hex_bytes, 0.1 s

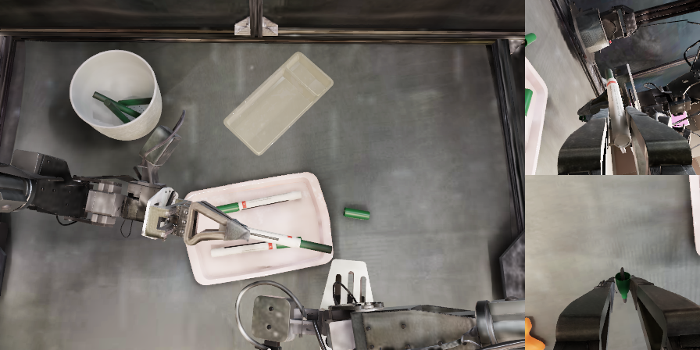R 114 656 -40, 2 100 0, 10 0 100, 9. L -20 577 70, 99 -3 -17, -7 -97 -24, 13. Camera 703, 1 97 25, 100 -1 0

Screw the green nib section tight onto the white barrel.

7B786F7797FB7E6812FFF800800800800800800FFF
